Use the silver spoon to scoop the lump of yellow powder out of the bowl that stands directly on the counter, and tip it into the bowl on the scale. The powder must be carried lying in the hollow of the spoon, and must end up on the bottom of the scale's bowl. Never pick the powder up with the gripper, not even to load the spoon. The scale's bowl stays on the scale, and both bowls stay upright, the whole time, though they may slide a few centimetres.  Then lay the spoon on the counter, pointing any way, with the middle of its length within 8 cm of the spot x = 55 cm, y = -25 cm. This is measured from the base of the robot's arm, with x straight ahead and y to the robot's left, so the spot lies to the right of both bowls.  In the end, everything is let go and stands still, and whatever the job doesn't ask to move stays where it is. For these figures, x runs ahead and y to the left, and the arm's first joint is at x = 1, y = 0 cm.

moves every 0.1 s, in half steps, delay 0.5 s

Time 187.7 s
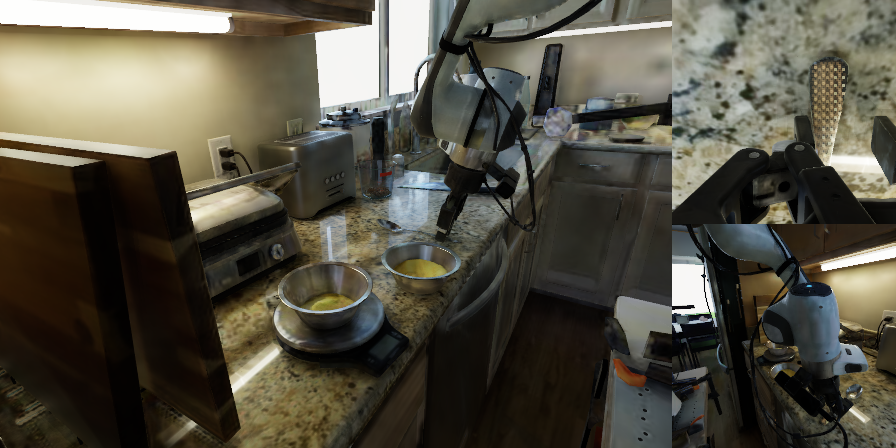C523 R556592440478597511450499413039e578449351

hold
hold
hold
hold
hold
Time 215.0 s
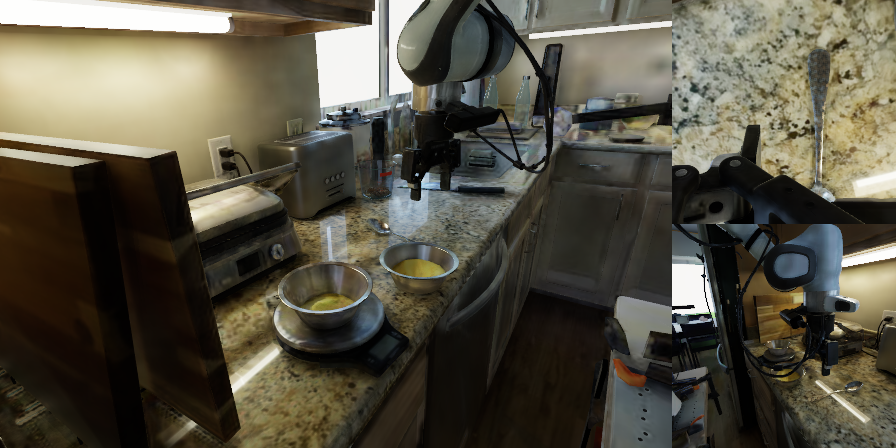C523 R545566428500600500421500438089e591439336

done
